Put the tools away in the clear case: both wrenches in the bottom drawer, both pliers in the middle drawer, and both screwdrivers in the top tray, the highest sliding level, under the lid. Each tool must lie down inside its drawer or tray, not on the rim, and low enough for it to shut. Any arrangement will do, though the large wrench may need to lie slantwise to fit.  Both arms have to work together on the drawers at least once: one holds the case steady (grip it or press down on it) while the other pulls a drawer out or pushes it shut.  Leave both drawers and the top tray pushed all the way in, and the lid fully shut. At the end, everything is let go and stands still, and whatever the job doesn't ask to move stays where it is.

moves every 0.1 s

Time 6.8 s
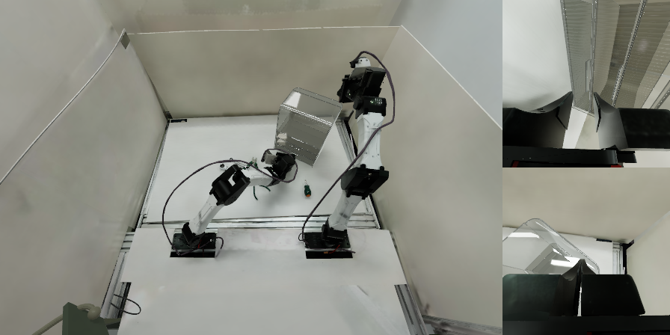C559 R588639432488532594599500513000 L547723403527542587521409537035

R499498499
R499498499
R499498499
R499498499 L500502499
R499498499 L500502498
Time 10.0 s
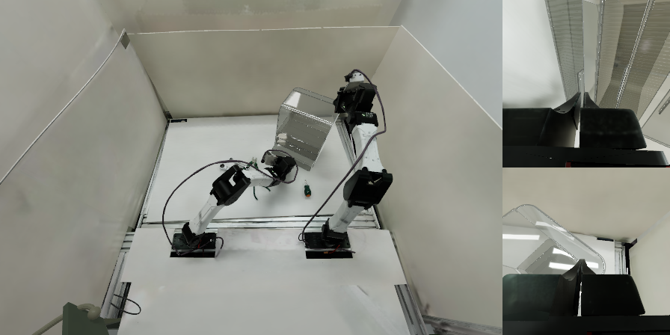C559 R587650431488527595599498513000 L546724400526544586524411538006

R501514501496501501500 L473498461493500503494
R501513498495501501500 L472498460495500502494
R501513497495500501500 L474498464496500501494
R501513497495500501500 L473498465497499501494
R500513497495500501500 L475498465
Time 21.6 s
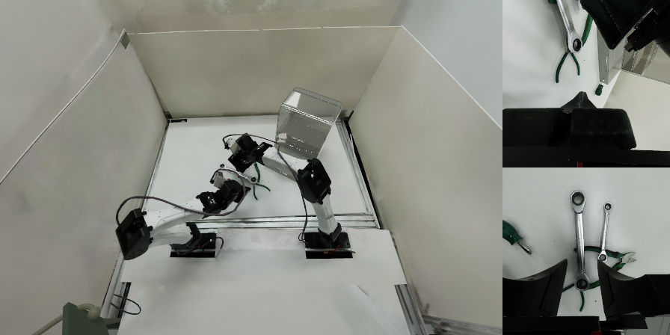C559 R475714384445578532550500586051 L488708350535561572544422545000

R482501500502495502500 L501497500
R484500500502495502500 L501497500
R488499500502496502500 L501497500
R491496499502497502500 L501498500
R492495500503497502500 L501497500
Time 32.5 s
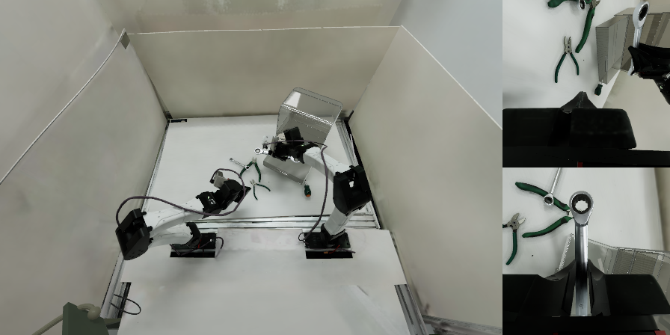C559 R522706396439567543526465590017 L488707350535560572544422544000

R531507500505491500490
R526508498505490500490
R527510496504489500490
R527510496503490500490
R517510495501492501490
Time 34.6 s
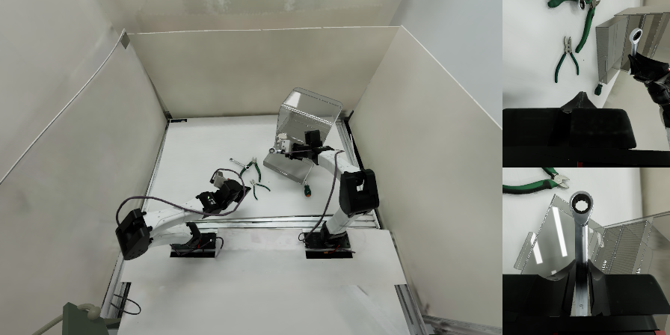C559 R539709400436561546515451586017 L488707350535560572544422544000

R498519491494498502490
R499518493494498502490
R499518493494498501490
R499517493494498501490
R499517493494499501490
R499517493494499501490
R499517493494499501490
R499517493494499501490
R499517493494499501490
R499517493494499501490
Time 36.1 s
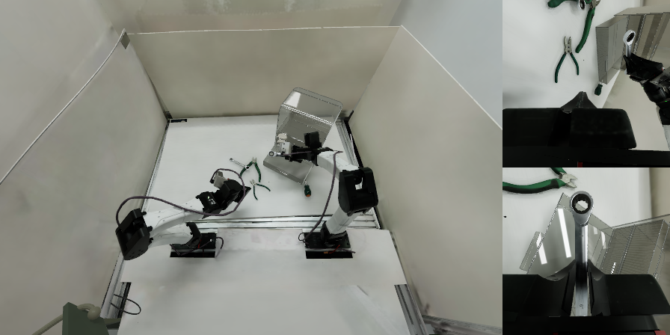C559 R538712398434562542514454588017 L488707350535560572544422544000

R501503498
R501503498
R501503498
R501503499
R500503499
R500503499
R500503499
R500503499
R500503499
R500516501498500501490
R500530503
R500538502497501501490
R500539502497501501490
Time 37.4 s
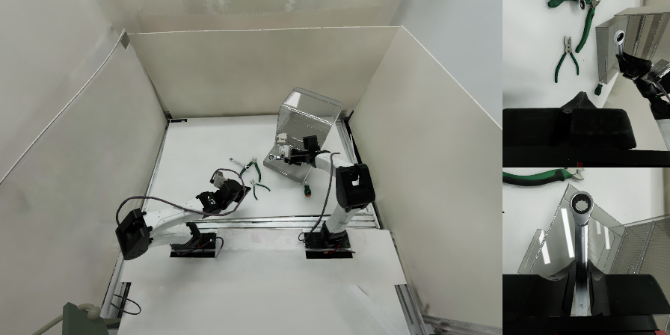C559 R538722397434564539513458590017 L488707350535560572544422544000

R499528503
R499519507503501502490
R500517506503501501490
R500517505
R500511505
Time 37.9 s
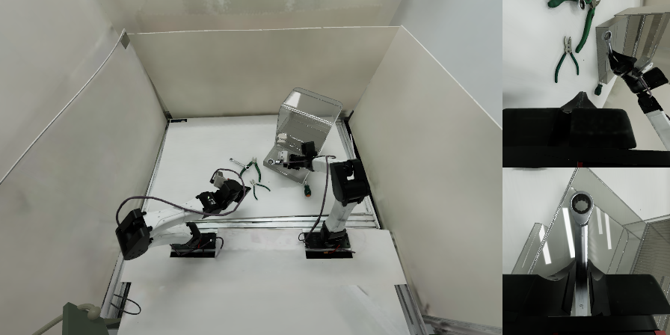C559 R538731398434563540513458590017 L488707350535560572544422544000

R500504504
R500502502500502501514
R501503500
R501502500499502500516
R502505497497502500505
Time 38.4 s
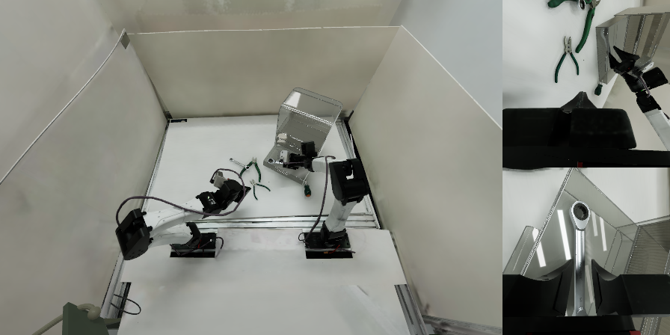C559 R538730400433560543514453587031 L488707350535560572544422544000

R502507494495502500500
R502508494495502499500
R502509493494502499500
R503509493494502499500
R503495493495502499500
R503481494495501499500
R503461493495501499500
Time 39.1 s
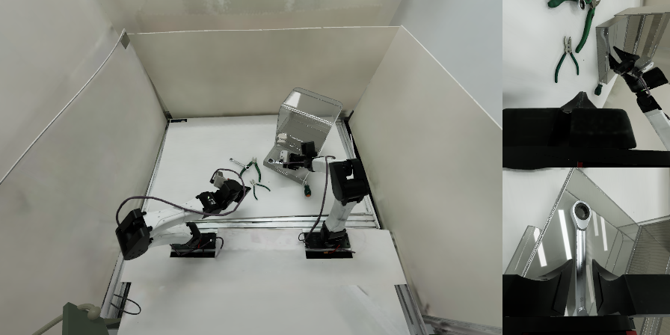C559 R538730400433561542513455588032 L488707350535560572544422544000

R502440495497501499500
R489439497496504500500
R477452493492506500500
R474477489488507499500
R467500486483510498506
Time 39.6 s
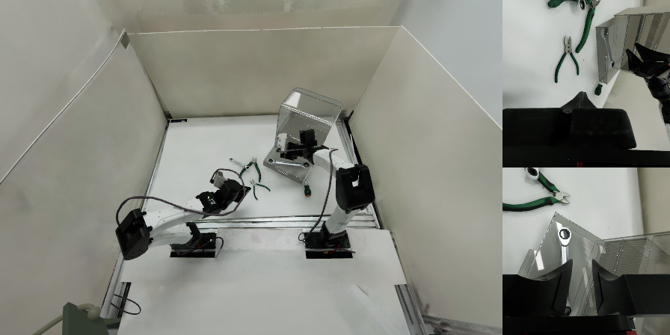C559 R530709402431558543515453587033 L488707350535560572544422544000

R467509489482513498506
R464512494481516498500
R476514497484514498500
R477515497484515498500
R476514498484516498500
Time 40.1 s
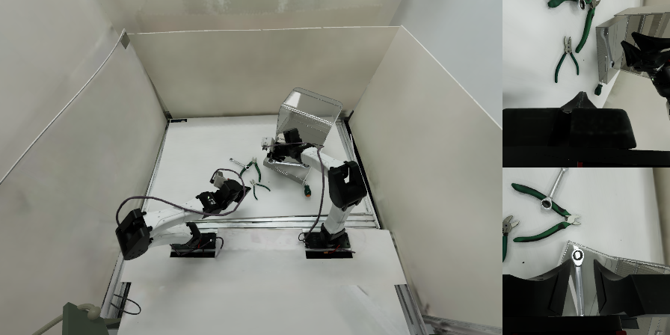C559 R516711400434563540522466591038 L488707350535560572544422544000

R466512500484516498500
R472511498487513498500
R473513496486513497506
R475513496486515497506
R466511500485516497505
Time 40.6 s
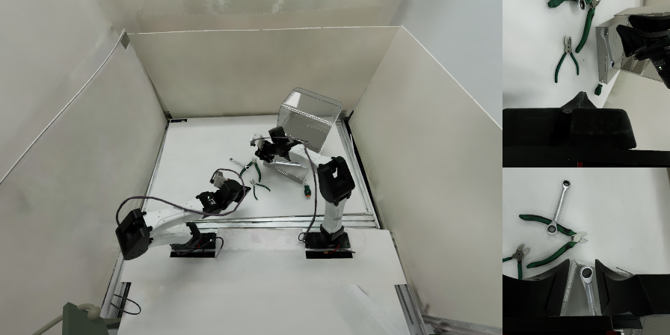C559 R502712401436567539532476592043 L488707350535560572544422544000

R474511497488514497500
R473513495487514497500
R475514495486515497500
R469511499486515497500
R475511497488513497500
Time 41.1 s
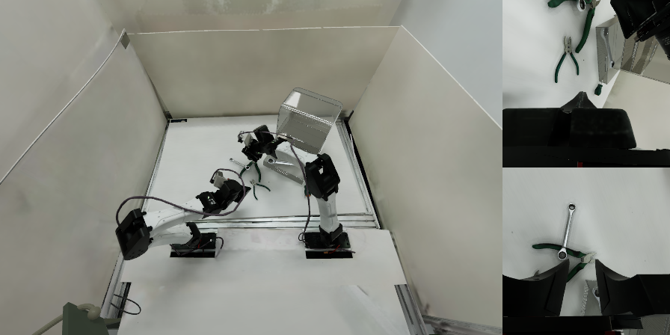C559 R487714402438569538540487590044 L488707350535560572544422544000

R480513493488512496506
R486512493489512495506
R486510497490511496500
R487510496491510496500
R491511494491509495500
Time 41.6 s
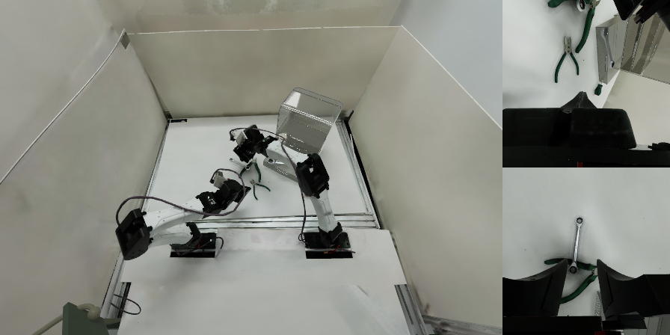C559 R479715401440572536546495588049 L488707350535560572544422544000

R495510494492509495500
R496509495494508495500
R496508494494507495500
R495508495495507495500
R494508495495507495500
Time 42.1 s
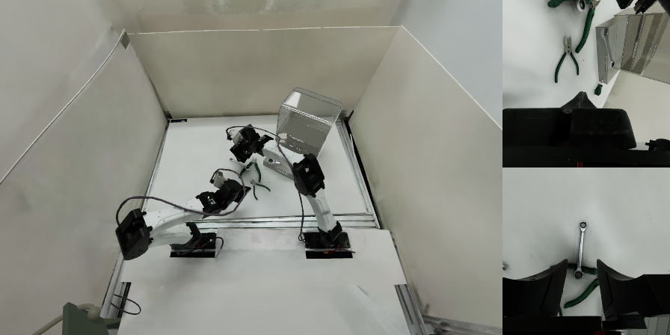C559 R475716401441573535550499587049 L488707350535560572544422544000

R498508495495506495500
R502508495496506495500
R504507496497505495500
R505507496497505495500
R505506496497505495500
R505506496497505495500
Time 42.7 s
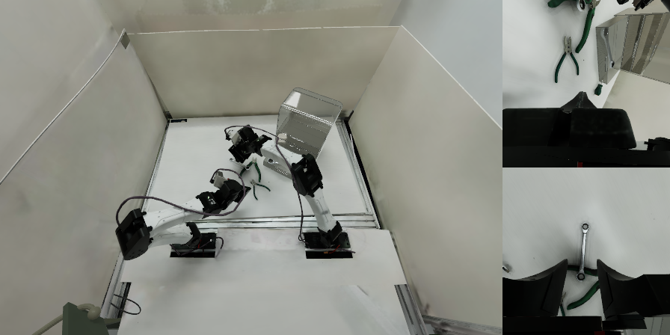C559 R474717401442574534551500586049 L488707350535560572544422544000

R505506497498505495500
R504506497498504495500
R504506497498504495500
R504506497498504495500
R504505497498504495500
R504506497498504495500
R503505497498504496500
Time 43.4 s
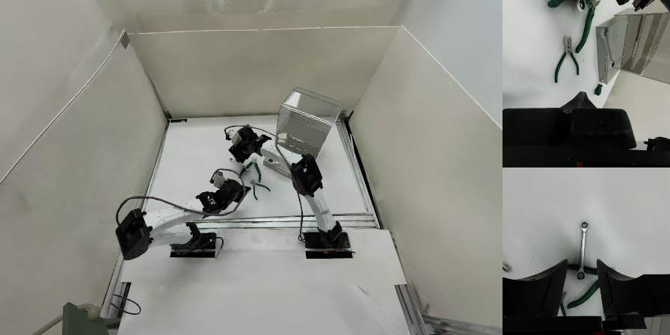C559 R474717401443575534552500586049 L488707350535560572544422544000

R503505497498503496500
R502505497498503497500
R502504497499503497500
R502504497499503497500
R502504497499503497500
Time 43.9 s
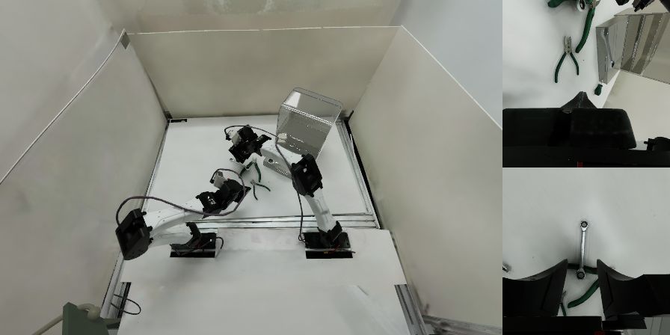C559 R474717401444575534552500585049 L488707350535560572544422544000

R502504497499503497500
R502504497499503497500
R502504497498503497500
R502504497498502497500
R501504497498502497500
R501504497499502498500
R497519499499505497492
R494533501498507497492
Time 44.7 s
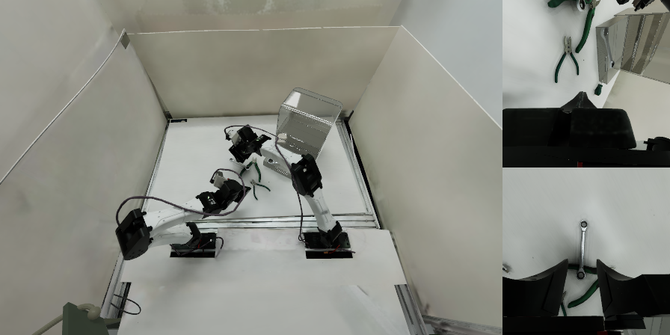C559 R474717401444575535553500585045 L488707350535560572544422544000

R492538502498508497494
R496545499497507496500
R501545498498506496500
R503538498499505497500
R502534499500504497500
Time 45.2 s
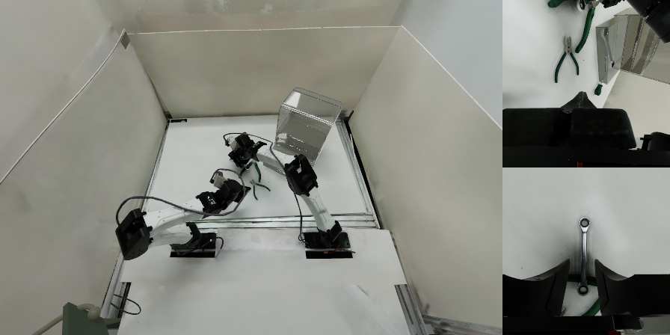C559 R473731401447578535556501583042 L488707350535560572544422544000

R502530499501504498500
R502528498501503498500
R504526496500503498500
R503522496500503498500
R506524494499503497500
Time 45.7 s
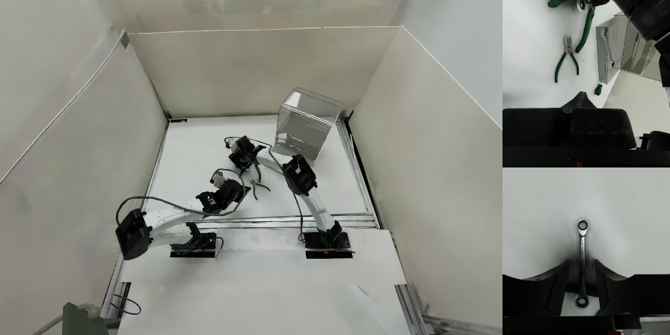C559 R472735402446575538557499582042 L488707350535560572544422544000

R508527491497503496500
R510527489496503494460
R512527487495503493460
R514527486494502492472
R514527486494502492491
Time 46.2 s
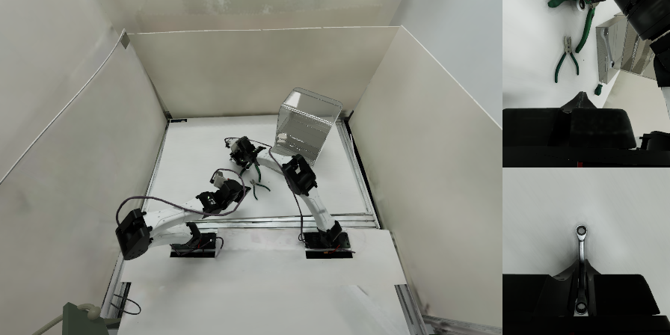C559 R470735403444572540557499582009 L488707350535560572544422544000

R514527486494502492491
R514527486494502492491
R514527486494502492491
R514527486494502492491
R511509490494501493491
R507491494495500494491
R507468494495500494491
